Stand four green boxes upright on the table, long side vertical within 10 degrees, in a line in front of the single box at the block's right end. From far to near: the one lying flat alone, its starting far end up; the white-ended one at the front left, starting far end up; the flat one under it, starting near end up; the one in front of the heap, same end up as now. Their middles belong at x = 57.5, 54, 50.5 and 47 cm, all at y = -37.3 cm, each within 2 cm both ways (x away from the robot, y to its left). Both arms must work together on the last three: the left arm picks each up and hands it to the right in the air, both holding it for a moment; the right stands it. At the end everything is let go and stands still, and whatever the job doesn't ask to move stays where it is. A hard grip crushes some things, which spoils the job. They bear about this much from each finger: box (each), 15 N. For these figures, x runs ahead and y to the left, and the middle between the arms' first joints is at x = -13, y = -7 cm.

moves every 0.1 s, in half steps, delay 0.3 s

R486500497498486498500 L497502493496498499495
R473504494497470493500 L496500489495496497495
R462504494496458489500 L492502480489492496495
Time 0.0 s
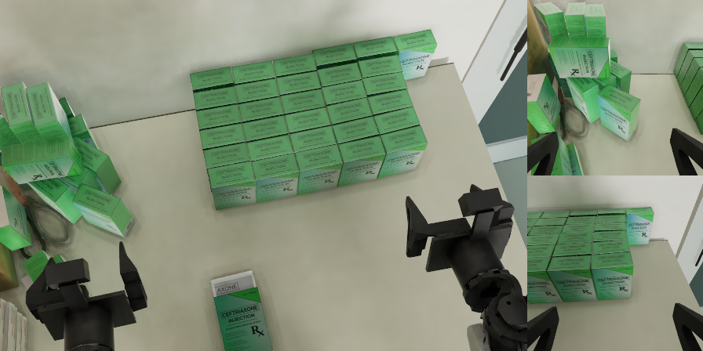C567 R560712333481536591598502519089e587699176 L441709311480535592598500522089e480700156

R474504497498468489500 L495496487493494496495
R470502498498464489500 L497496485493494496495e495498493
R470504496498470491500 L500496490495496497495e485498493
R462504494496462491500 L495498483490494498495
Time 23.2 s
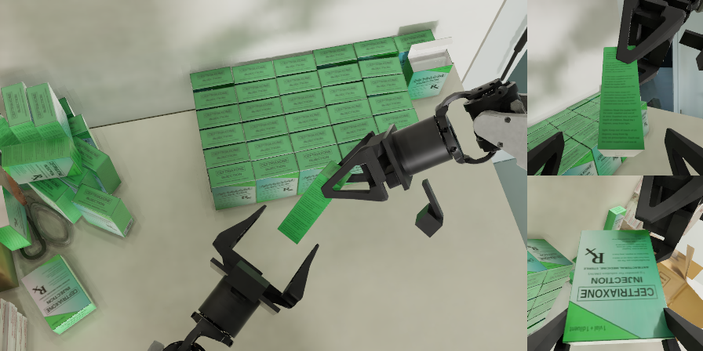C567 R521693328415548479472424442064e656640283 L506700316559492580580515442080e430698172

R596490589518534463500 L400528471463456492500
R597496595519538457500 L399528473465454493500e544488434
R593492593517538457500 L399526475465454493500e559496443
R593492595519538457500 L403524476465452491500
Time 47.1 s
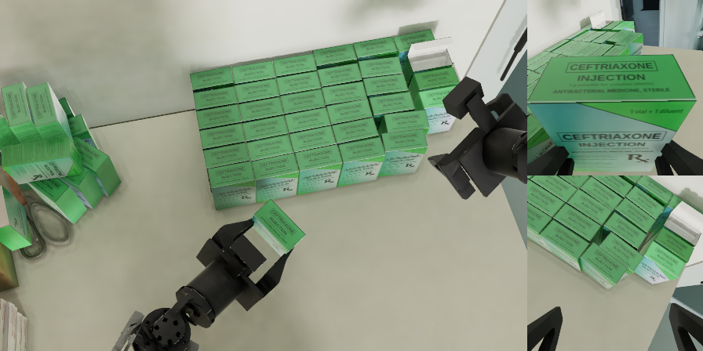C567 R563703347463577552566482573083e670640258 L506720322568526569566519427059e427699185

R493470456512466492500 L576464518513530505500
R490468457512466492500 L578466518513530505500
R485466444515454489500 L583472511513534507500
R480460427515444487500 L599478504513538509500
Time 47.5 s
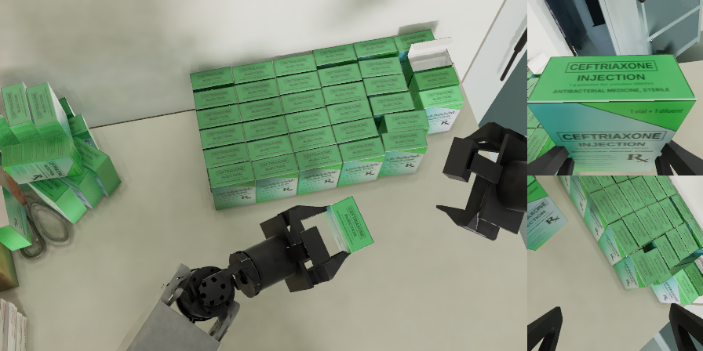C567 R559696332451576543533470589083e676627254 L527716322584525548541529414059e429701201

R487466446512460492500 L574466517512524502500
R494474470509474494500 L550468514510518502500
R498486489505488497500 L523486509504510501500
R498492500504496499500 L506500501
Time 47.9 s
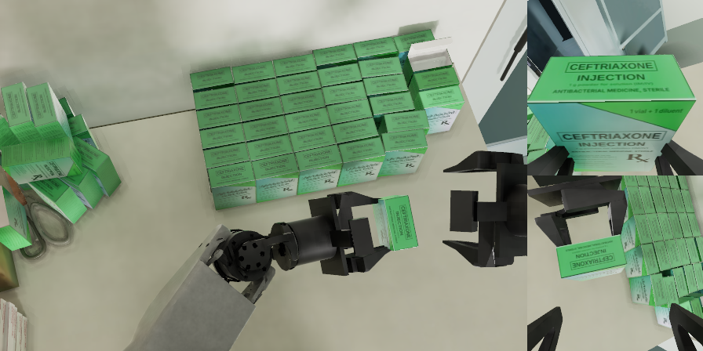C567 R555690318443576531498461592083e678620252 L545712324592526528517537409059e434701217

R499494504 L500504500
R499494504
R499494504
R501496504
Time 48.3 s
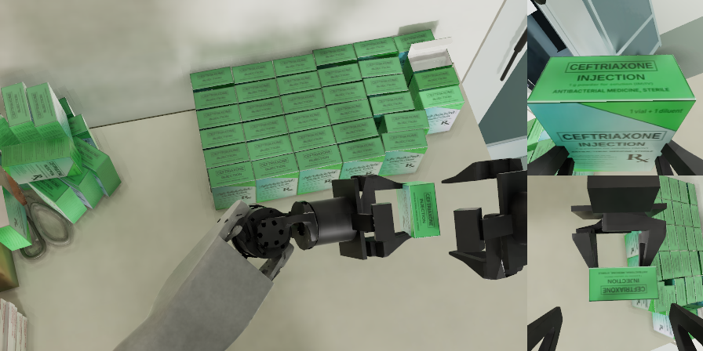C567 R555688316443577528490460591083e679617251 L550708326594526523512540409059e437701224

R502496502
hold
hold
hold
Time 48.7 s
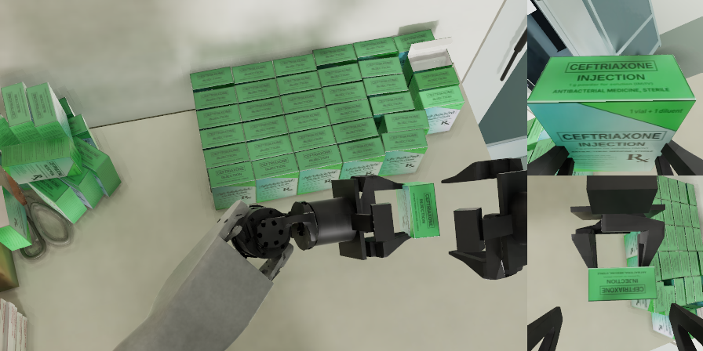C567 R555688316443577529490459591083e679617251 L550708326594526523512540409059e437701224

hold
R493514513500498498500
R487528524
R479534524498500498500
R470534518
R471532512
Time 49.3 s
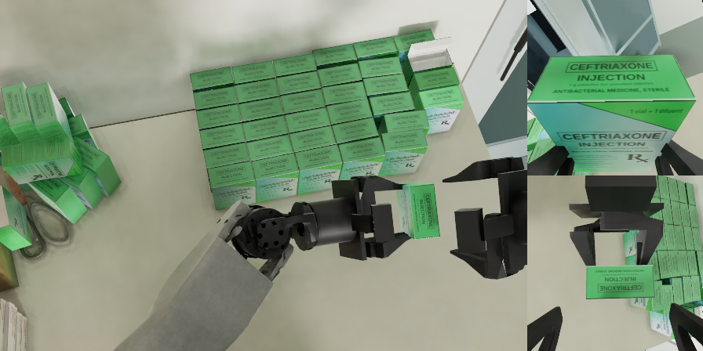C567 R555689317443577529489458590083e678618251 L550708326594526523511540409059e437701223

R472532508
R483518505
R491508502
hold
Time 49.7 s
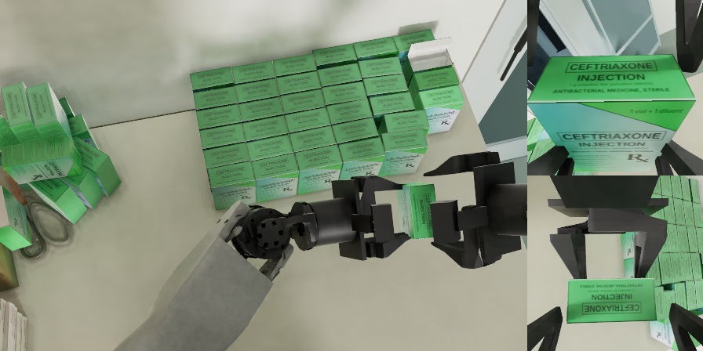C567 R552694320444578529489458590083e675627255 L550708326594526523511540409059e437701223

hold
hold
R500500500500498500495
R500500500500500500495
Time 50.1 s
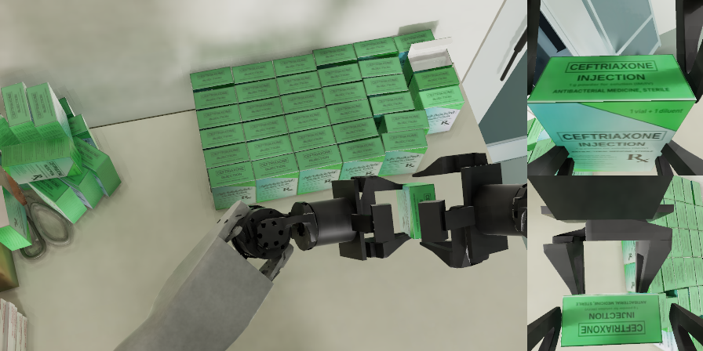C567 R549696321443577529490459590083e674632256 L550708326594526523511540409059e437701223

R500500500500500500495
R498500500500500500495
R500500500500500500495
R500500500500500500495
R500500500500500500495
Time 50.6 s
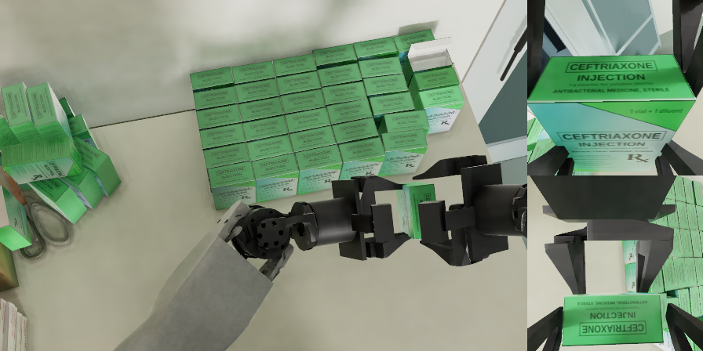C567 R549697321443577528489459590078e674632256 L550708326594526523511540409059e437701223

R500500500500500500495
R500500500500500500495
R500500500500500500495
R500500500500500500495
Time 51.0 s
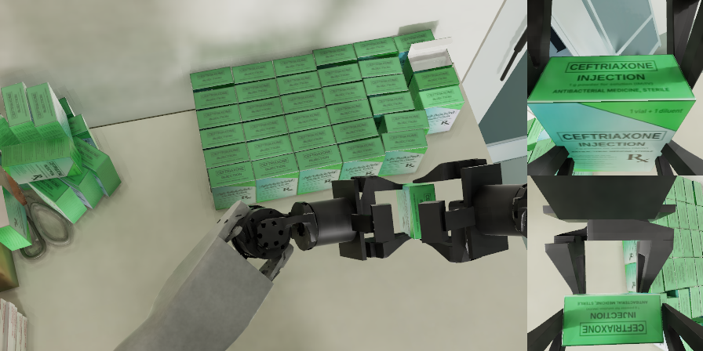C567 R549697321443577528489459590069e674632256 L550708326594526523511540409059e437701223

R500500500500500500495
R500500500500500500495
R500498500500500500495
R500498502500500500495
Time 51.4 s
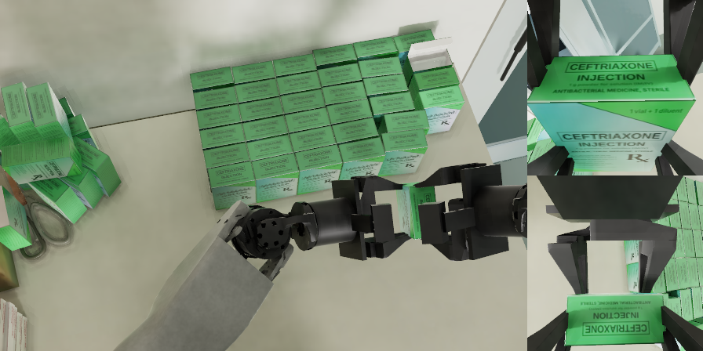C567 R549697321443578528489459591063e674632256 L550708326594526523511540409059e437701223

R500500500500500500495
R500500500500500500495
R500500500500500500508
hold
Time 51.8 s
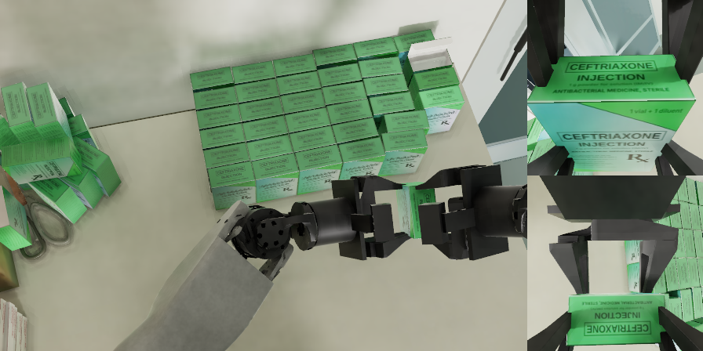C567 R549697320443578527488460591059e674632256 L550708326594526523512540409059e437701223

hold
hold
L498500498500500500526
L496500497500500500526
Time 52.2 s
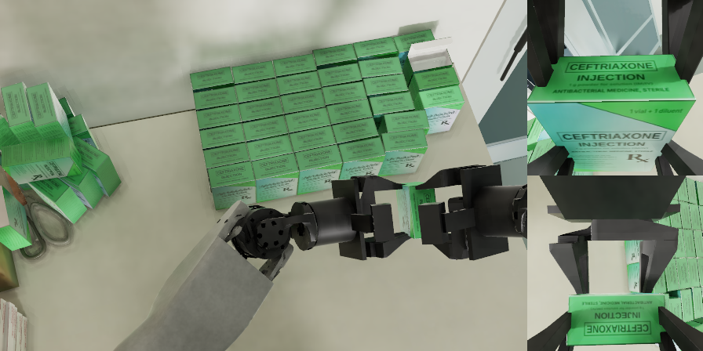C567 R549697320443578527488460591059e674632256 L550708326594526523512540409059e437701223

L475492493500498500516
R500498500 L453488488
R525486499 L427488487498492500500
R549474498 L413490486496488499500
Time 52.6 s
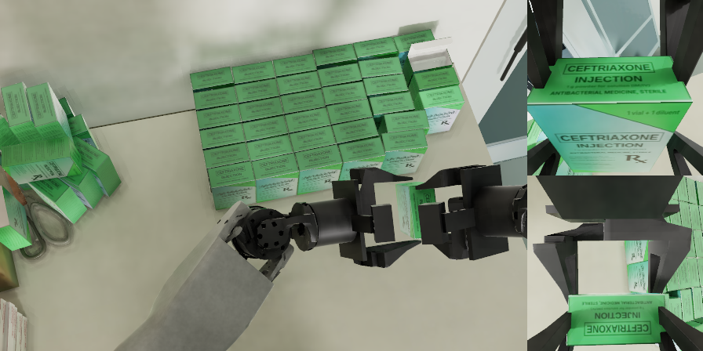C567 R549697320443578527488460591059e674631256 L550707325594525523511541409083e436701223

R576474516498518502500 L416500481493472494500
R584476529495532503500 L426506481490462490500
R553490519496522501500 L455514479489472492500
R535506528491532504500 L462520474487472491500
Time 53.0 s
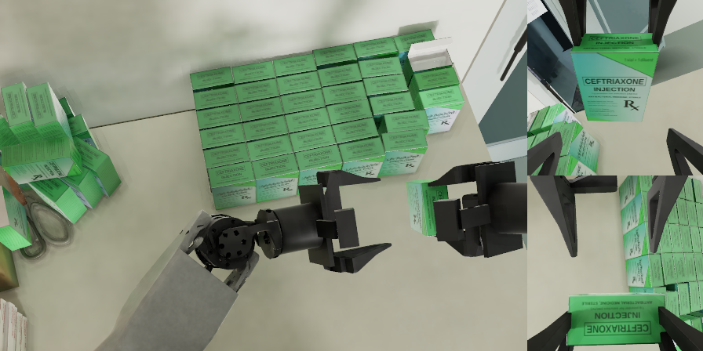C567 R554694322443577529491459591059e676625254 L537703323593524529518540410083e429700215

R528512551488552510500 L455510489488462489500
R514510533490536508500 L460500494492468490500
R517510536491534506500 L469512481490472490500
R523510550487550512500 L460514484488462489500
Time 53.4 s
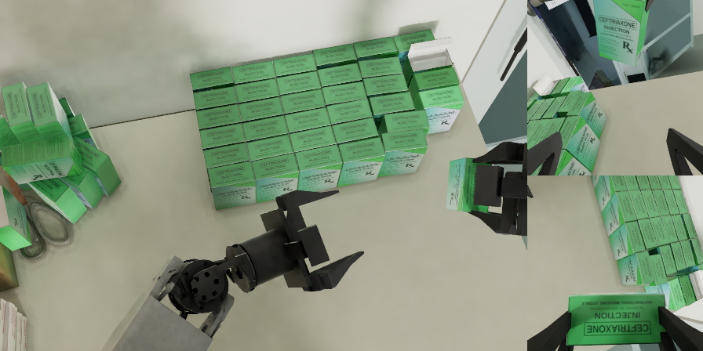C567 R565691328448576539514463592059e679615250 L526705321585520548541533415083e426699200

R526512562487562514500 L457506491490462490500e532506425
R526518561485562513500 L477512483489476492500e530504441
R523518558485560513500 L496506489495490495500
R522516560485560513500
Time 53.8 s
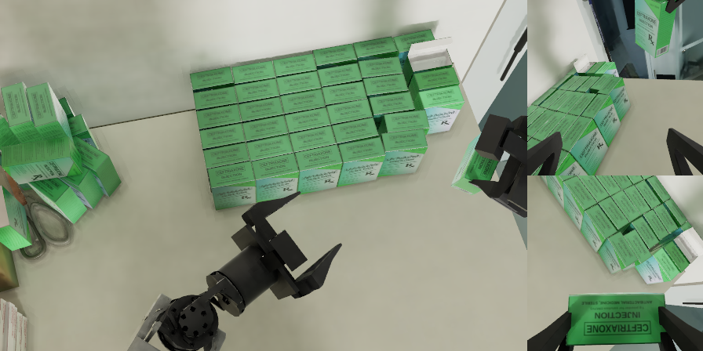C567 R569692336456576547542471586059e678618251 L517705321574517565560527425083e428700188

R520524561485560513500 L495494505
R518530563487560516500 L495496505
R503556564489548514500 L497498504
R491576562489538512500e443608527 L497498504
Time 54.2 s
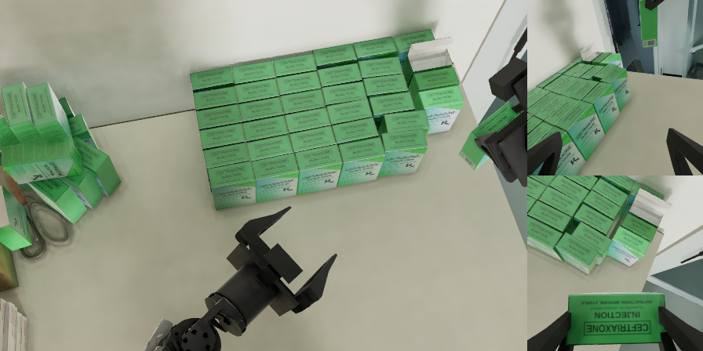C567 R576695351475579557581485556059e674629256 L515707318568519571568521430083e431700181

R482590558492526509500e439606526
R475602550494518507500e438596524
R476588536495510505500
R479566524497506504500
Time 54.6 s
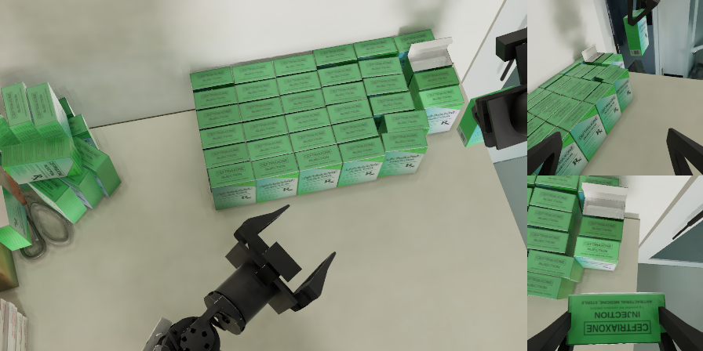C567 R580705364488581557596494528059e666645261 L515707318567518571568521430083e431700181

R485530513
R496504509
R501496504
R502496502
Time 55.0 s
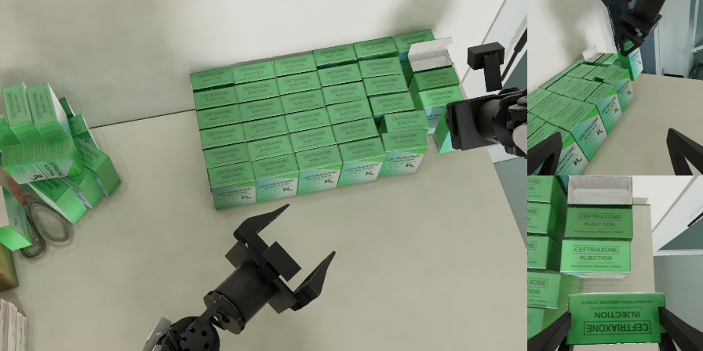C567 R576722369490583555598498521059e657658264 L515707318567518572568521430083e431700181

R502498502
R502498502
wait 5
R488500500
R476500497
R466500497
R462502494
R458502494
R461502492
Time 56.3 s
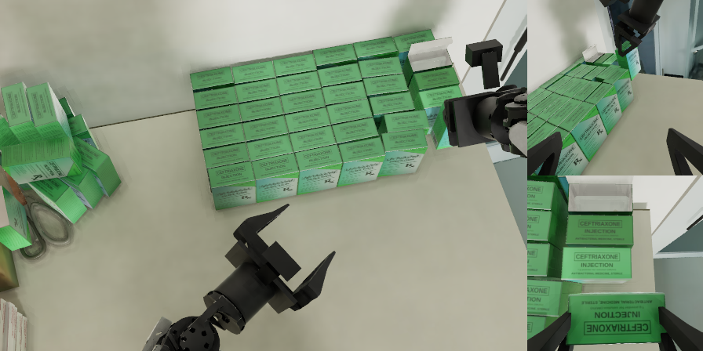C567 R575721371491582556598497520059e656659265 L515707318567518572568521430083e431700181

R473502494
R483502494
R493502494
R495504495
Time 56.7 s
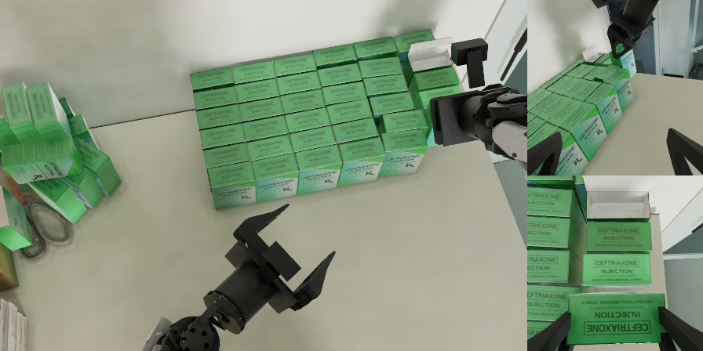C567 R570721371491582557598497520059e653662267 L515707318567518572568521430083e431700181

R495504495
R495504495
R496502497
R496502497
R496502499
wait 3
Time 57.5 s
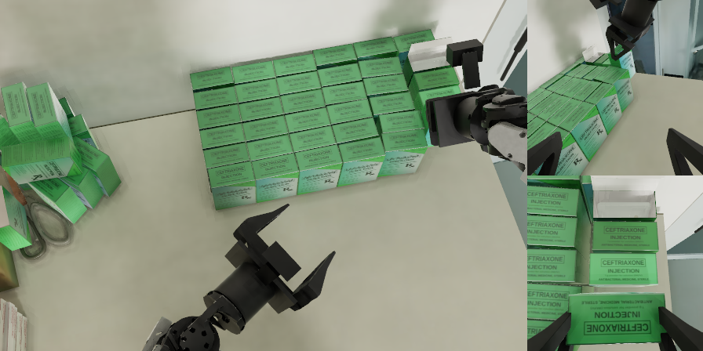C567 R569721370491582556598497520059e653663267 L515707318567518572568521430083e431700181

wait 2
R516508503
R529516506
R532524504
R528528502
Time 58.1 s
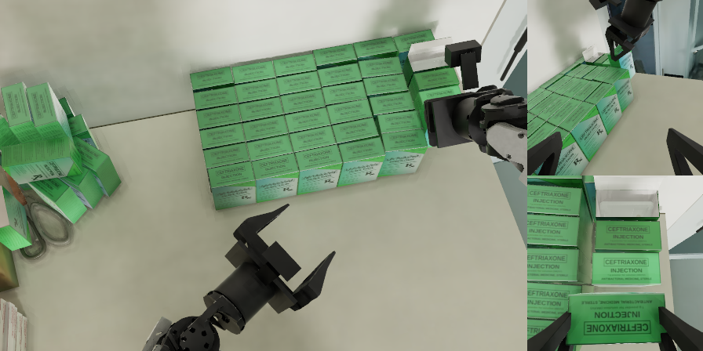C567 R568721370490582556598497520059e653663267 L515707318567518572568521430083e431700181

R522528502
R511532498
R505532497
R504530499
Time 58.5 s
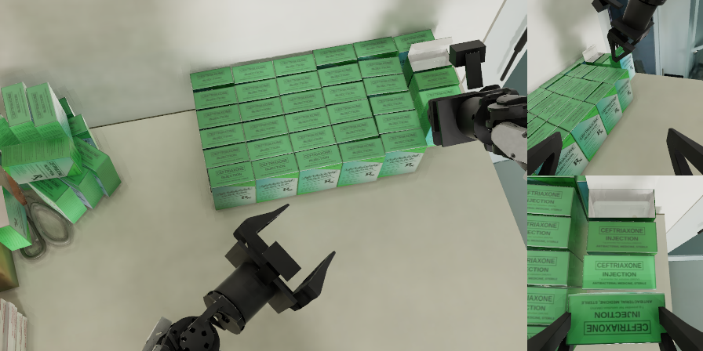C567 R570724372489582556598499521059e653663266 L515707318567518572568521430083e431700181

R504518499
R500508498
hold
hold
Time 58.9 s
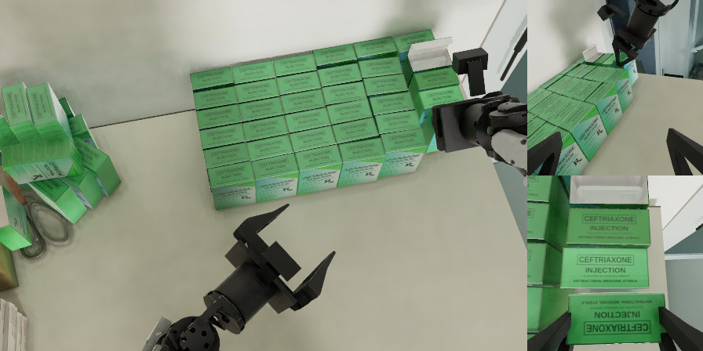C567 R573729372490582556598497521059e653663266 L515707318567518572568521430083e431700181

hold
R495504497
R487504495
R484504497
R488506498
R495504497498500500514
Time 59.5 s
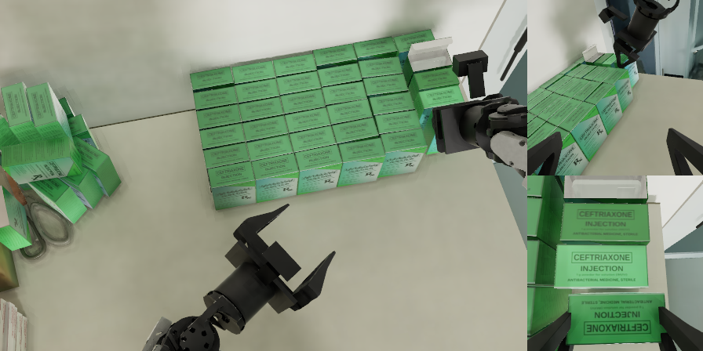C567 R573730372491582556598497520059e653664266 L515707318567518572568521430083e431700181

R496502497498500500513
R496502497500500500509
hold
hold
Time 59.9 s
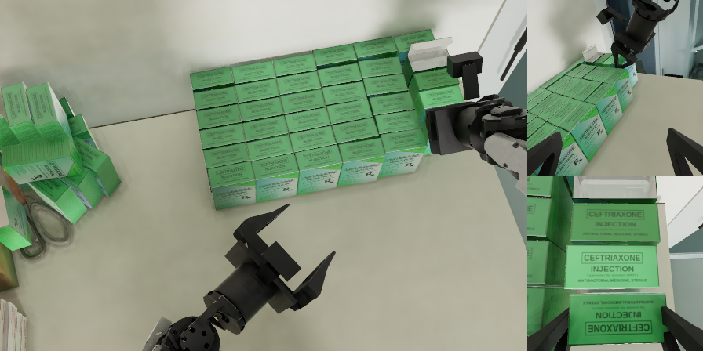C567 R571730372491582556598497520067e652665266 L515707318567518572568521430083e431700181

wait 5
R504494501
R508488502
R513476505
R512470502
R510464500
R515462499
R515450485
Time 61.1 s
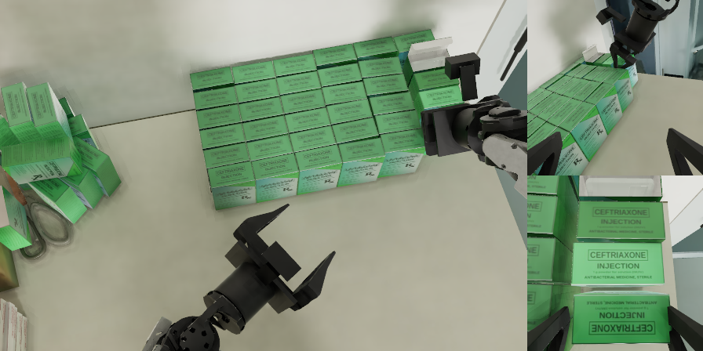C567 R571729371490582556598498520071e652664266 L515707318567518572568521430083e431700181

R518438471
R523426460
R526426452
R521440459
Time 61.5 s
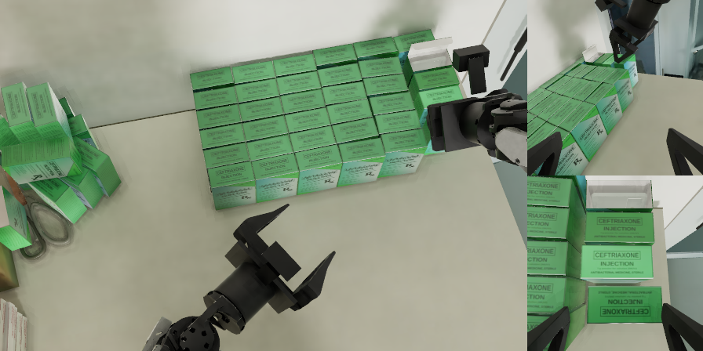C567 R571723369489582556598499521071e655661265 L515707318567518572568521430083e431700181

R518454471
R511476486
R509492496
R506498501
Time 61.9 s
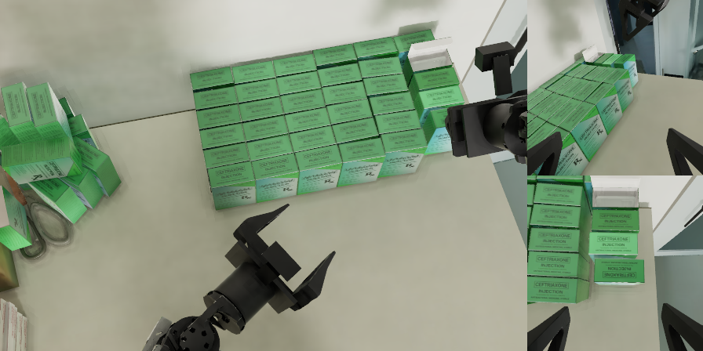C567 R574708360489582556598498521071e663652262 L515707318567518572568521430083e431700181

R504498501
hold
hold
hold
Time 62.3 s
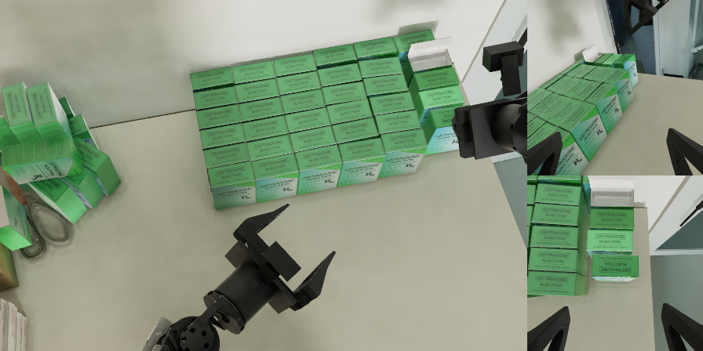C567 R575706359490582556598498521071e665649261 L515707318567518572568521430083e431700181

hold
hold
hold
hold
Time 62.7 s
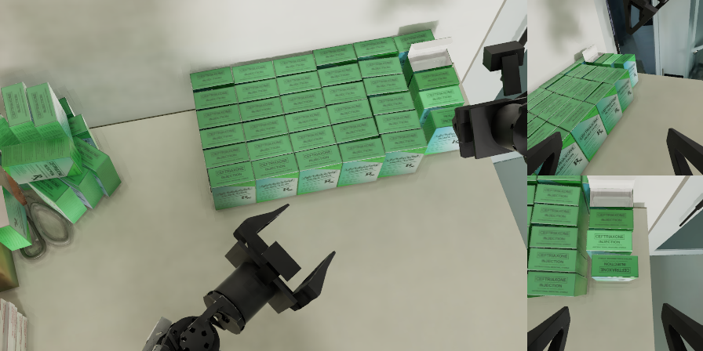C567 R575706359490582556598498521071e665649261 L515707318567518572568521430083e431700181

hold
hold
hold
hold
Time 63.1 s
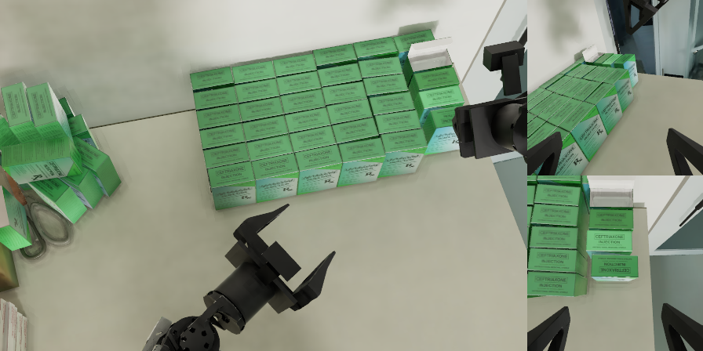C567 R575706359490582556598498521071e665649261 L515707318567518572568521430083e431700181

done
